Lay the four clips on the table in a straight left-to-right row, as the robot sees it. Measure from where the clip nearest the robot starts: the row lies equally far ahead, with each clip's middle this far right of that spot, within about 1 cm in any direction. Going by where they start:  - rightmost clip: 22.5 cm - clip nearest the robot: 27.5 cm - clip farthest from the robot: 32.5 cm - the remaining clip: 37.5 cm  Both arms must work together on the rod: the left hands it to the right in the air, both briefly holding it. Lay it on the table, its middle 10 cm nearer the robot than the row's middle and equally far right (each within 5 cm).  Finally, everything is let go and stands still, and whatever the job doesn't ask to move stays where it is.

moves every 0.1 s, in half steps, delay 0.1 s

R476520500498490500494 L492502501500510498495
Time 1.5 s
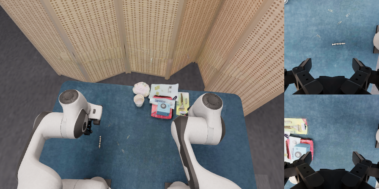C563 R558718319499600503495503400085e551637198 L430724322499600499495499400085e427638204

R454538501496482500494 L482502501500520496495
R432558501494472500500 L474504502502528494500
R440556502494476500500 L476504502502524496500
R436562503496474500493 L476506502500526496495
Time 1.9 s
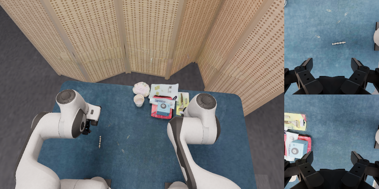C563 R552721318500600501502501400079e552637199 L428724322501600499487500401080e426638204

R434566505498472502493 L476508502500530496495
R426572505500470502500 L474508502500534496500
R438560502500476502500 L478508502500528496500
R436562503500474502494 L478510504498528496495
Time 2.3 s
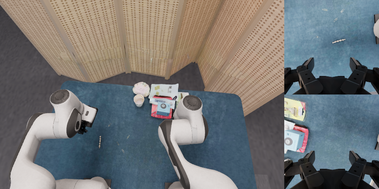C563 R543729319500600500515500401072e554635204 L425724322503600499475500403075e424638204

R434564503500472504494 L478510504498530496495
R426570503500468504500 L474510506496534496500
R440560500500474502500 L478510506496528496500
R438562500500474502494 L476510506496528496495
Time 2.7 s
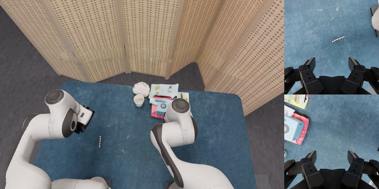C563 R534737319500600500528500404066e555633208 L422724322505600499462501407070e422638204

R434564503500472502494 L474508506494530496495
R426570503500470504500 L470508506494534496500
R438560500498476502500 L476508506494528498500
R438564500498474502494 L476508504492528497496
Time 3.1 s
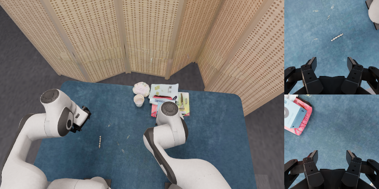C563 R525744319501600501540500408060e554631215 L418725323507600498450502413064e420638206

R434566503498472502494 L476508504492530497500
R426570503498468504500 L472508502492534497500
R438560502498476504500 L476506500492528499500
R434562503498474502493 L474506500490530499495
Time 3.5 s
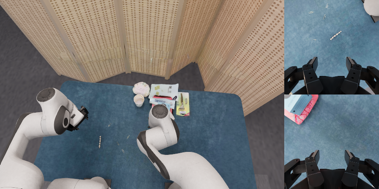C563 R516752319501600501551500414054e552629223 L415726323509600497440503420060e419637208

R430564505498472502493 L474506498490532499495
R422568508498470502500 L470506498488534497500
R434558507498476502500 L474506500488528499500
R432560509498474502494 L474506500488528499494
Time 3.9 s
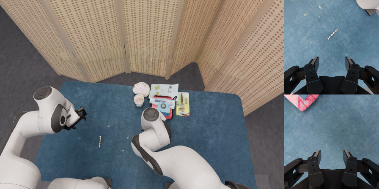C563 R507759319500600501562500421047e549629232 L412726323509599494429503429055e417636210

R431564511498472502494 L472506500488530499494
R425570511498468502500 L470506500488534497500
R439560510498474500500 L474506500490528499500
R434564509498472500494 L472506500490530499495
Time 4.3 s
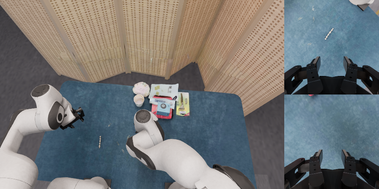C563 R498767319500600500571500429040e544629242 L408727324509599491421502439049e416635213

R431566511500470500494 L472506498488532499495
R422570510500468500500 L470506498488534499500
R434560509500474500500 L474504498488528499500
R432564507498474502493 L472506500488528499495
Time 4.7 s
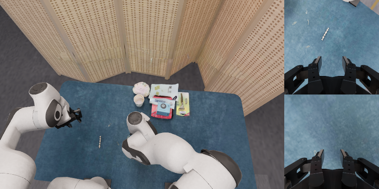C563 R489774319500600501580500440034e540632253 L405727324509599488413502450044e415635216

R432564509498474502493 L472506498488530499495
R430564509498474502500 L472506498488530499500
R434560507498476502500 L474504498488528501500
R450548506500484502500 L480504497490520501500
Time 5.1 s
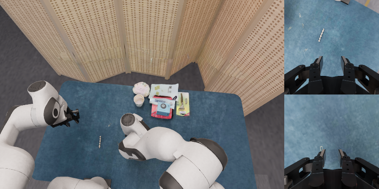C563 R480781320500600500587500450027e535635262 L402728324508599485408502462039e414634219

R460540507500488502500 L474504500488526501495
R470532506500490502500 L468506498488532499495
R476526508500492500500 L466506498488534499500
R482520507 L468506498488532501495
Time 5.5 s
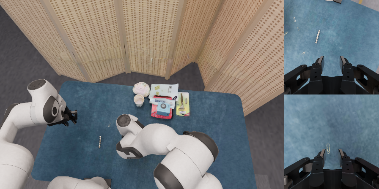C563 R475786320500600500590500456027e531638267 L399728324506598482404501473034e414633221

R488516505 L472504498488530501495
R492514505 L474504498488528501500
R496512504 L474504500488526501500
R496510504 L476504500488524501500
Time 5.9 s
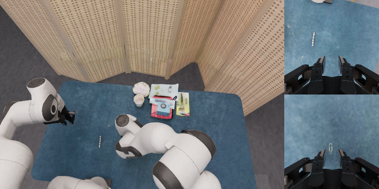C563 R474787320500600499591500458027e530639268 L395729325504598480401501486029e413633224

R496510504 L478504498488520501500
R496510504 L482502497488518501500
R496510502 L486502497490512501500
R498512502 L490500497492510501500
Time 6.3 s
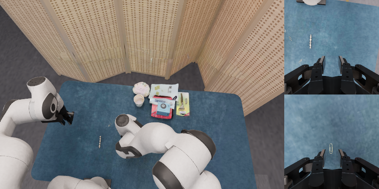C563 R474787320500600500591500458027e530639268 L393729325502597477400501494029e413632226

R498510502 L492500497492506501500
R498510502 L494500494492506501500
R496508502 L494500494492504501500
R496506502 L494502494492504501500
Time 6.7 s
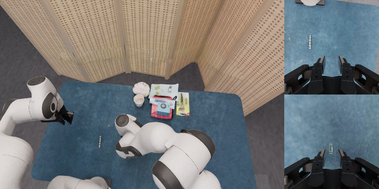C563 R474787320500600499591499458027e530640269 L392729325502597477400501496029e413632226

R496506502 L494502494492504503500
R498506502 L494502494492504503500
R498506502 L494502494492504501500
R498506502 L494502494492504501500
R498506502 L494500494492504501500
R498506502 L494500496492504501500
R498506502 L494500496494504500500
R496506502 L494500496494504500500
R498504502 L494502494494504500500
L494502494494504500500
L494502494494504500500
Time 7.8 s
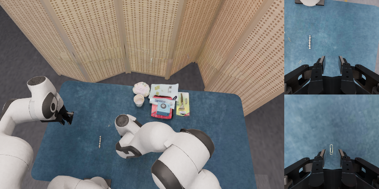C563 R473788321500600500591500458027e530640270 L392729325501597477400500496029e413632227

L496502494494504500500
L496502496494504500500
L496502496494504500500
L496500496494502500500
R498508500 L496500496494502500500
R498516500500502500500 L496500496494502500500
R498518498 L496500498494502500500
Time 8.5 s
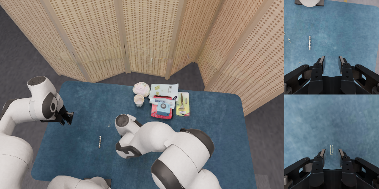C563 R473788321500600500591500458027e530640270 L392729325501597476400501496029e413632227

R498520498 L496500498494502500500
R498520500 L496500498494502500500
R498516502 L496500498494502500500
R498514502 L496500498
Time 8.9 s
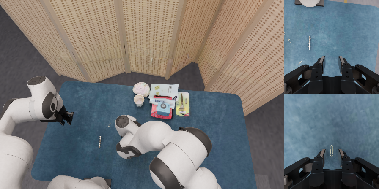C563 R473791320500600500590500457027e529641271 L392729325501597476400500496029e413632227

R498514502
R498512500
R498512500
R498510500
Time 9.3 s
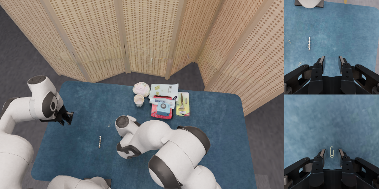C563 R473793321500600500590500457027e528642273 L392729325501597475400500497029e413632228

R500508502
R500506502
hold
hold
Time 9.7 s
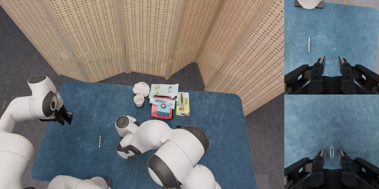C563 R473794320500600500590500457027e527643273 L392729325501596474400500497029e413632229

hold
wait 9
R500502502500502500472
R500500502500502500472
R500500500500502500476
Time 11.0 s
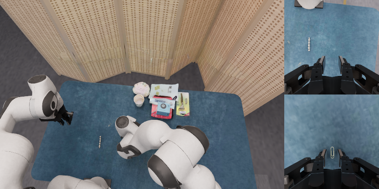C563 R473794321500600500590500457019e527643273 L392729325501596474400500497029e413632229

R502502498500500500486
R502502498500500500493
R502502496500500500493
R502502496500500500493
R502502496
R502502494
R502502494
R502502494
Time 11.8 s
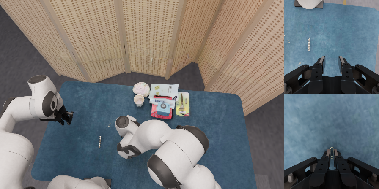C563 R473793321500600501590501456007e528643273 L392729325501596474400500497029e413632229

R502502494
R502502494
R502502494
R502502494
R502486494
R504472494
R513456489498496500493
R521442484498494500493
R548436471496488500493
R573436459494484500493
R596446447494480498493
R608456440494478498493
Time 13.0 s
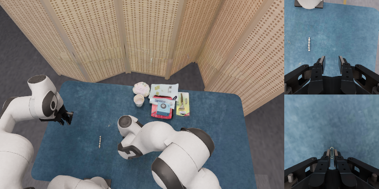C563 R476790319498600499592502460007e531640270 L392729325501596474400500497029e413632229

R610464438494476498493
R589466448496480500493
R585468450496480500493
R587470452498478502493
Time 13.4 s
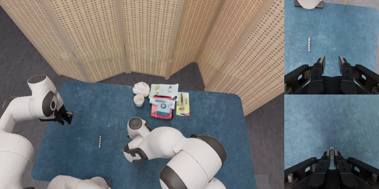C563 R489788312499600494595500469007e536636263 L392729325501596474400500497029e413632229

R592472447498476502493
R581474456500480502493
R583474456500480502493
R585476454500480502493
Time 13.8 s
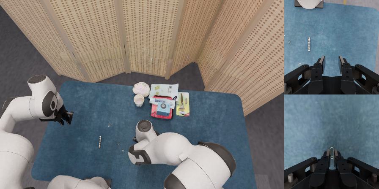C563 R500788306498600491598500478007e539633257 L392729325501596474400500497029e413632229

R593476451498478502493
R579478458500480500493
R578482462500482500493
R568484465500484500493
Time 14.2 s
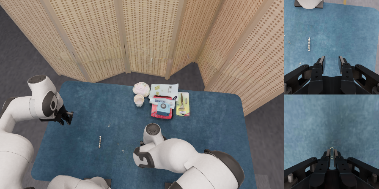C563 R511788300499599489599500487007e541631252 L392729325501596474400500497029e413632229

R564488467498486502493
R550488476500488502493
R539496483500492502493
R529500488502492502493
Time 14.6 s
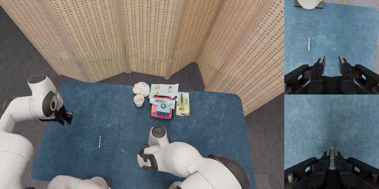C563 R518789296500599487600499492007e543630249 L392729324501596474400500497029e413632229

R523506490502494502493
R521508490
R518512493
R516514495
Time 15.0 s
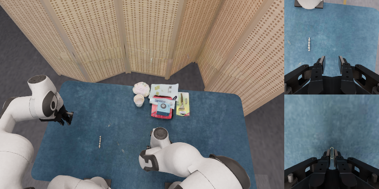C563 R520790295500599488600500494007e543631249 L392729324501596474400500497029e413632229

R512516497
R512514497
R510510499
R510504499
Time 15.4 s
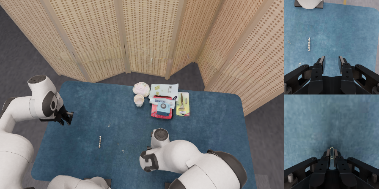C563 R521792295500599488600500494007e542631253 L392729324501596474400500497029e413632229

R508498501
R508496503
R508496503
R508496503
R508496503
R508496503
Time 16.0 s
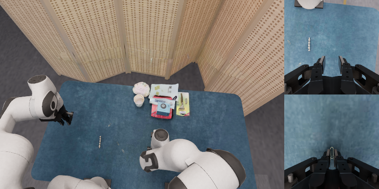C563 R521793294500599488600500494007e542632254 L392729324501596474400500497029e413632229

R508496501
R506496502
R502496498
R498496496
